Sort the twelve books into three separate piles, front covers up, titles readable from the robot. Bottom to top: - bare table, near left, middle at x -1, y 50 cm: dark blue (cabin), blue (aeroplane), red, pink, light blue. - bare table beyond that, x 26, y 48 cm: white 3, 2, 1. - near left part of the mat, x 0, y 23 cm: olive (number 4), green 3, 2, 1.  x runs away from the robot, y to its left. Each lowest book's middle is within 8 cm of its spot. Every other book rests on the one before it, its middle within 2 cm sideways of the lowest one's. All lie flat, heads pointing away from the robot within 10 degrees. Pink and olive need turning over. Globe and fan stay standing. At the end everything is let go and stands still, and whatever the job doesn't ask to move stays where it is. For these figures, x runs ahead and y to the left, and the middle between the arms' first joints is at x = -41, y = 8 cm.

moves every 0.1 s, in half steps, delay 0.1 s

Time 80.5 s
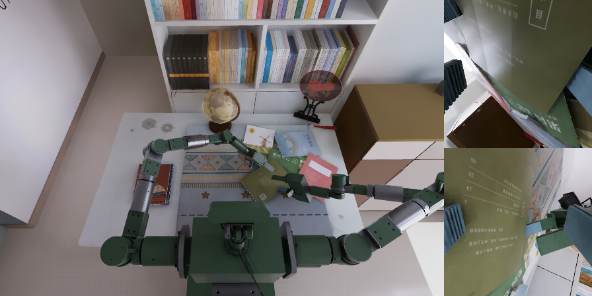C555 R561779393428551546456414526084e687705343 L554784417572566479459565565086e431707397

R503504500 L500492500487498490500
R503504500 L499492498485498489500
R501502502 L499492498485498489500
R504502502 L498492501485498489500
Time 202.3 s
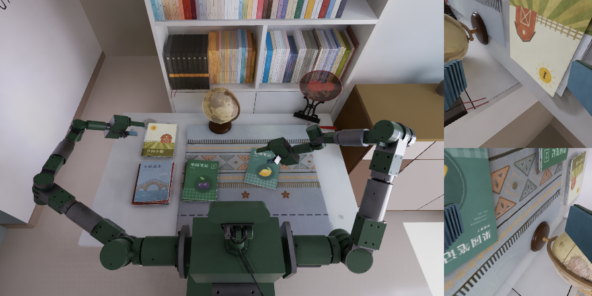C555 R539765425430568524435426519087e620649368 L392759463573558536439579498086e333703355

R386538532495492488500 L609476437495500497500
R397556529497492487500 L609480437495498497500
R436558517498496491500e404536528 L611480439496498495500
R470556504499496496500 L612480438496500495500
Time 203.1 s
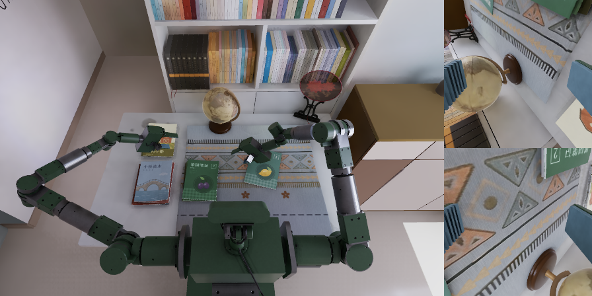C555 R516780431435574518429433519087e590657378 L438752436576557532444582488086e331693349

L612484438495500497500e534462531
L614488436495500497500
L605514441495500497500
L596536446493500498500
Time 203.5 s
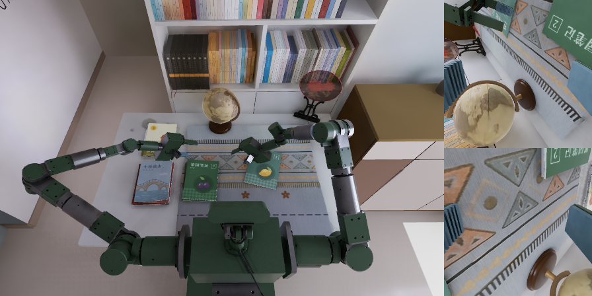C555 R516780431435574518429433519087e590657378 L462750423577556530446583485086e339685356

L562546462
L533548480497500500500
L513528494
L503510497
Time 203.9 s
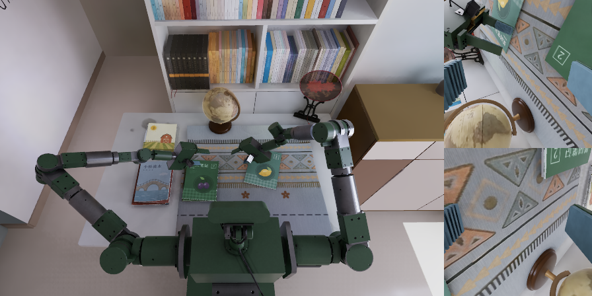C555 R516780431435574518429433519087e590657378 L474758416578556529447583481086e346685364

hold
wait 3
R503512500
R507526502
R507526502
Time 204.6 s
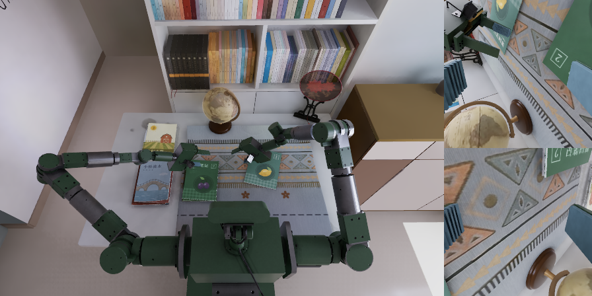C555 R517780431435574518428433518087e590657379 L474759416578556529447583480086e346685365

R506524501
R503518500
R502514499
R500506500
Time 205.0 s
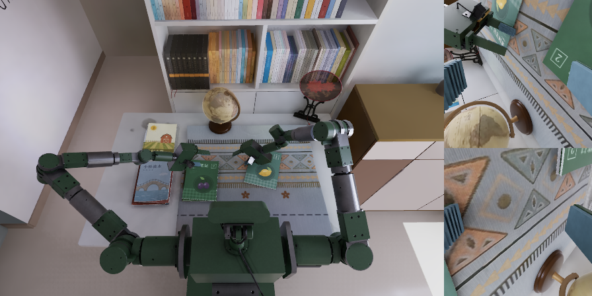C555 R518785431435574518428433518087e592661382 L474759416578556529447583481086e346685365

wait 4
R500504500
R500506500
R500504500
R500504500
hold
hold
hold
R510502497
R522502495
R529500491500498500500
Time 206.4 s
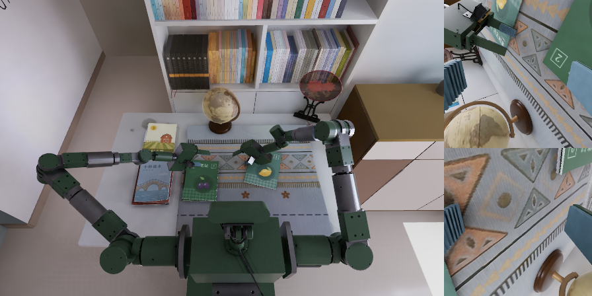C555 R519785431435573519429432518086e594662382 L474759416578556529447583481086e346685365

R535500486500494500500
R550500482500492500500
R562500477499490498500
R567502478499490498500
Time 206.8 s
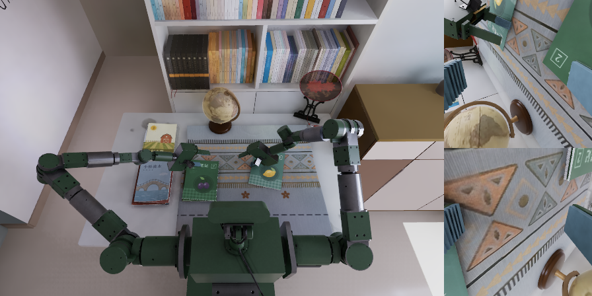C555 R528785428434573515428432514085e601661382 L474759416578556529447583481086e346685365

R567502478500488500500
R569500479500488500500
R570500481500490500500
R568502482500490500500
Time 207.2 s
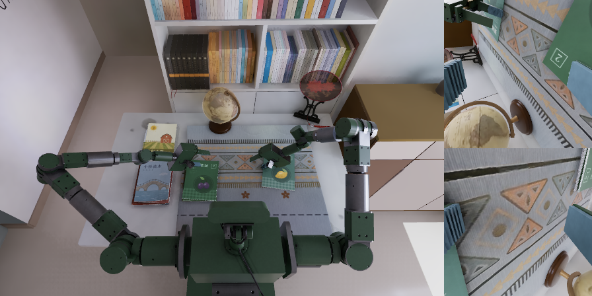C555 R544785423433573508427432507085e612659380 L474759416578556529447583481086e346685365

R570502484500490500500e529496491
R571502485502490499500e526496491
R571502488502490499500
R570500491500492500500
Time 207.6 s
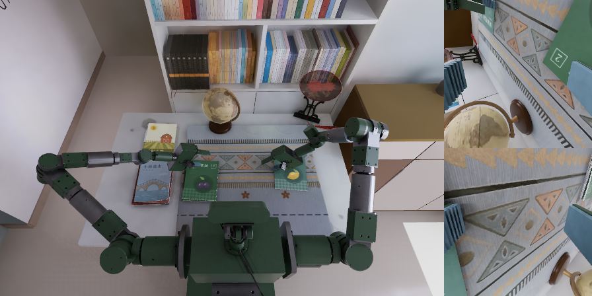C555 R557785420432573504427432502085e619659378 L474759416578556529447583481086e346685365

R572502492
R571504495 L526502499503500497500
R571502498500498500500 L553504498506502498500
R558502501 L587510492510502497500
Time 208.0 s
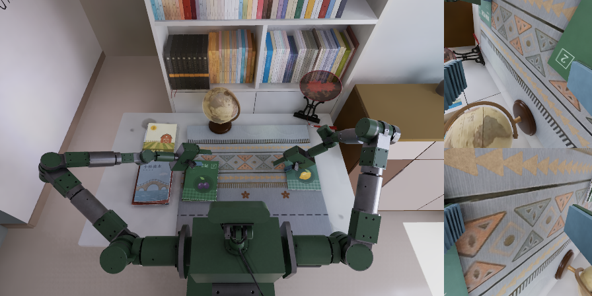C555 R572785418432573502427432500085e627659376 L478759416578555530448584483086e350686368

R545502501 L614512493513502494500
R523502499 L624516490516502494500
R507504499e494498502 L627516490519498495500
R494496499e484492500 L629512489520492499500
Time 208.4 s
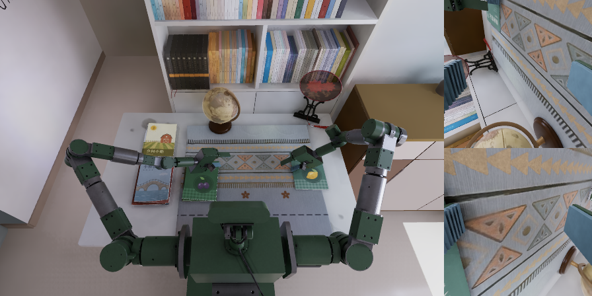C555 R579785419432573502427432500085e631660375 L502761415580548536451587493086e371686382

R489488499 L629510489521488501500
R493466501 L630508490519486505500e701470525
R497448500 L630508490518486509500e707466499
R535452495501506504494 L632506489513488513500
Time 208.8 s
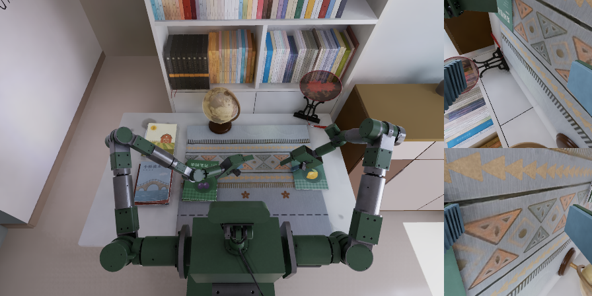C555 R578781418432574501426432500086e630657373 L530763414575543550451587501086e410680391

R571460488502512512494 L632506489507490515500
R598470483501516517487 L632506489499498514500
R610478479503518519489 L630506490492506515500e615486448
R615480479504520520485 L629510489486512514500e592504457
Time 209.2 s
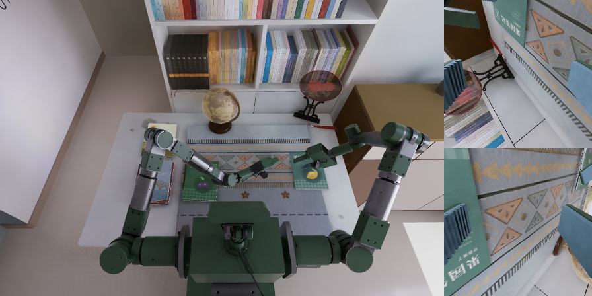C555 R594773415427567508433426505073e643655363 L558764413568549555442581500086e447672381

R615482479502520522488 L627514490483516511500
R601508481503518519490e577542462 L614534490484520508500
R587534485501516517493e566554479 L600554492484520508500
R552544490499512511500 L566556495487514506500
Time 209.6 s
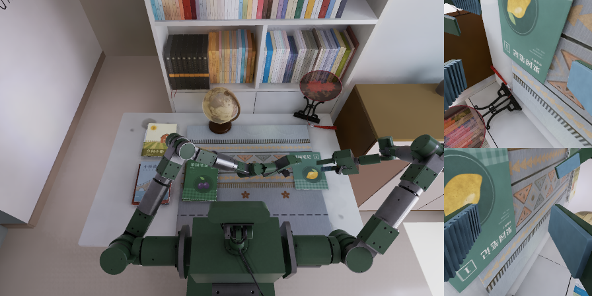C555 R618772411420556520445417511057e663662353 L584768412569560540435576500086e464676374

R520548493499506506500 L540554492487510500500
R506526498 L518530493492504499500
R502506499 L503510497
hold
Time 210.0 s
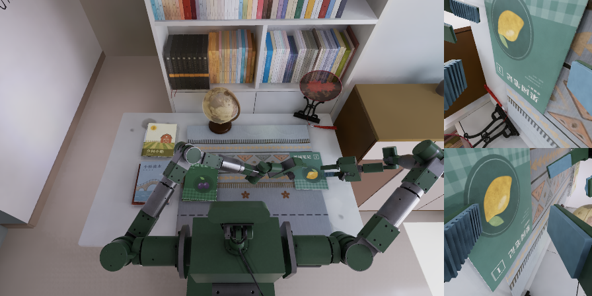C555 R622780409418553523449415514056e669670353 L592777411571563531433574499086e468690378

hold
hold
R500516503 L503514503
R497530505 L505528506500502500500
R497520503499500498531 L504530505
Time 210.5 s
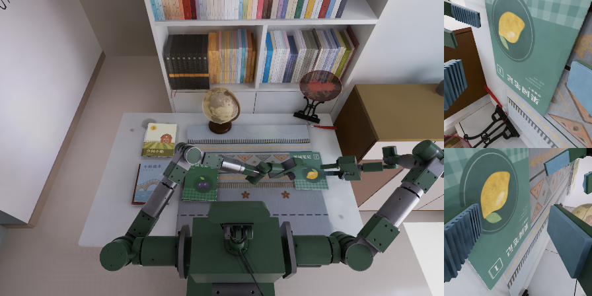C555 R622782411418552523449415513056e669671354 L592780411571563531433575500086e468692379

R502506499499500498531 L504528505500502500500
R500502500500500500516 L503520503
L502514499
L502508499
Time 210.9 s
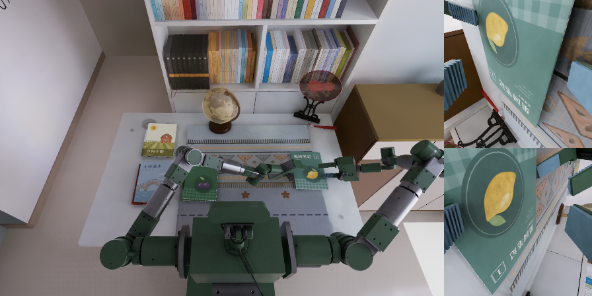C555 R622782411418552523450415513086e669672354 L593784412571563530433575501086e468698380

Le495512507
Le494510505
hold
hold
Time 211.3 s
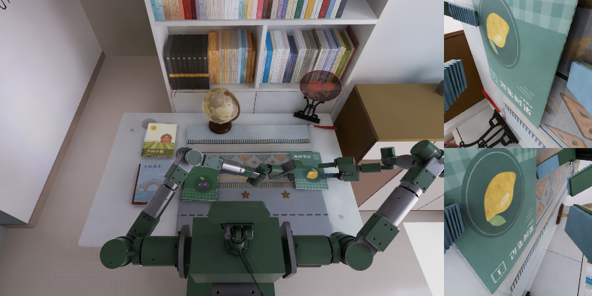C555 R622782411418552523450415513086e669672354 L593784412571563531433575502086e467699381

hold
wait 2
R500502500 L500502500
R500506500 L500504500
R500504500
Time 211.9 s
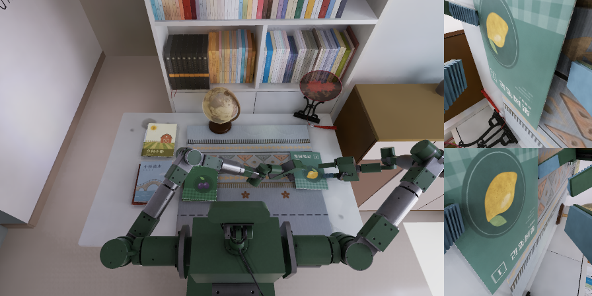C555 R622783411418552523450415514085e669672355 L593784412572563531434575501086e467700381

hold
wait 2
L501498502
R502504499 L503492500
R503504500 L508496501
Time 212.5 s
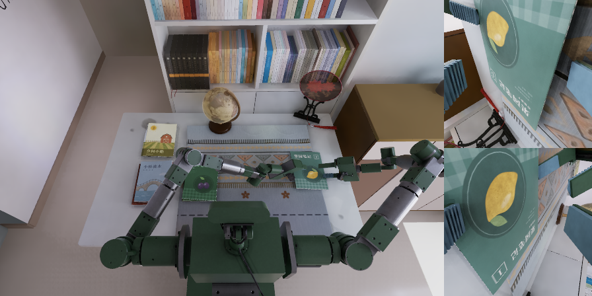C555 R622783411418552523450415514085e669672355 L593784413571563530434575501086e467700381

R501502502 L514500501
L517502499
L517500499
L510498497498500494500
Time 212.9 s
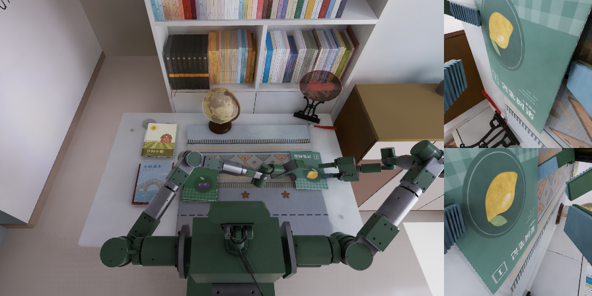C555 R622783411418552523450414514085e669673355 L596784413571563531433574502085e467706382

L506494498498500488500
L503492500500500487500e467556523
L500494500499500490500e468560521
L500494500498500488500
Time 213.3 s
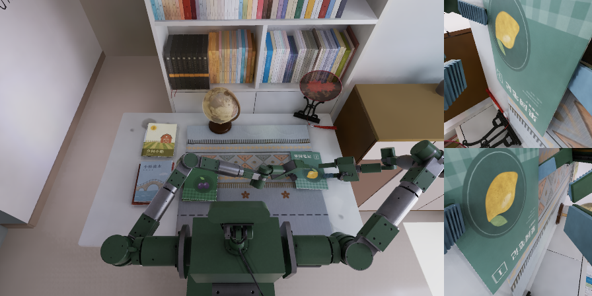C555 R622783411418552523450414514085e669673355 L597783413575559531438579501086e462716386

L500494500498500488500
L500494500499500490500
L500492500501500489500
L500492500500500487500
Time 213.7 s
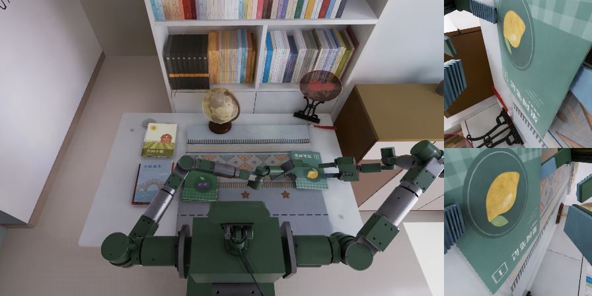C555 R622783411418552523450414514085e669673355 L597782413579552531445583501087e457726388

R500502500 L500494500498500488500
R501500502 L506490501498500486500
L510488499500500482500
L516490497500500487500
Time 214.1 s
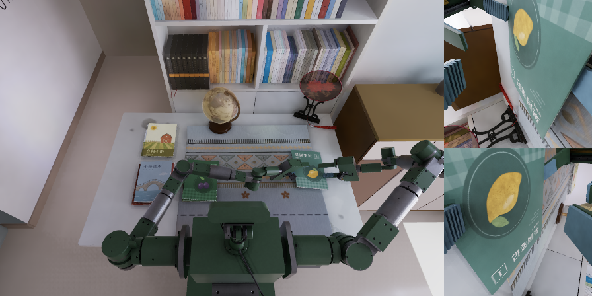C555 R622782411418552523450414514085e669672355 L598780414584544531454589501087e453736388

L517494499499500493500
L523494499
L524500498
R502494499502500499469 L514500498499500498460
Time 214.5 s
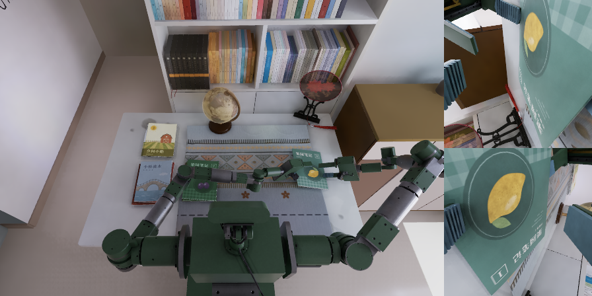C555 R622782411418552523450414514085e669672354 L602779414586539531458591501087e454742386

R502488499500500500469 L504500499499500498460
R500482500498500501485 L498500501500500500460
R503480500 L497500500500500500460
R516478494 L497500500500500500461
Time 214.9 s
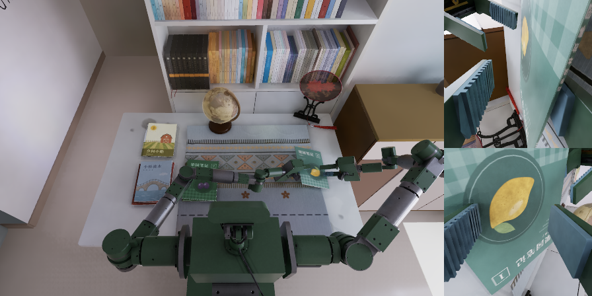C555 R623782411418553523449415513056e669671354 L603779413587539531459591501030e456742385

R531476490 L498502501500500500479
R536476491
R538474489 L497502500
R534476490
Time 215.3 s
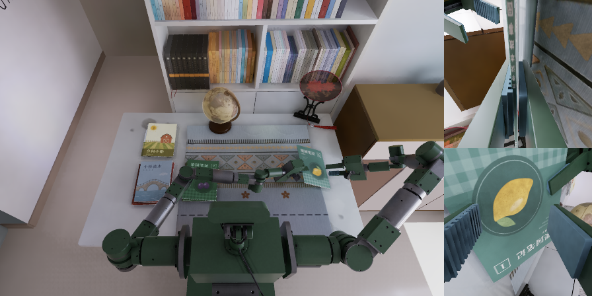C555 R629777409418553523449415513056e670669350 L603779413587539531459591501003e456743385

R530478493 L498502501
R517488496
R503496497
hold
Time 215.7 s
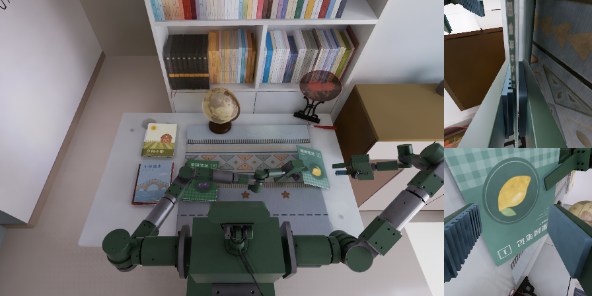C555 R634774407419553523448415513056e671667348 L603779413587539531459591501003e455743386

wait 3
L487474500
L475450498
L453420497502502499498
L436402496503502497498
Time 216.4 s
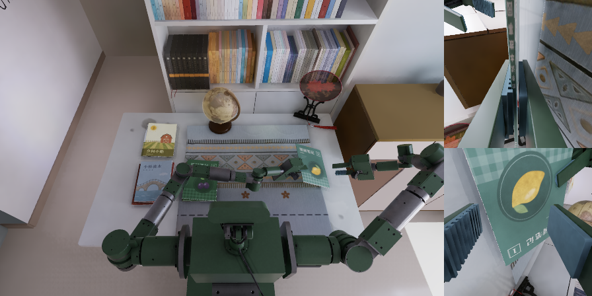C555 R634773407418553523449415513056e671667347 L599772411587539530459591501003e450738389

L407424494506506498498
L383456494507510496498
L370480497505514493498
L367492496504516492498
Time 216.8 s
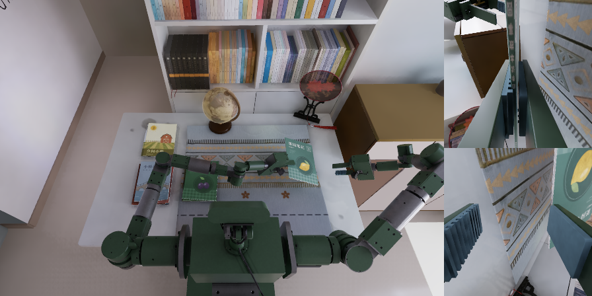C555 R634773407418553523449415514056e671667347 L577758409590535525462592506003e428731396

L366496495499520490498
L366496492498524488498
L363494492495522488498
L363494492491522489498
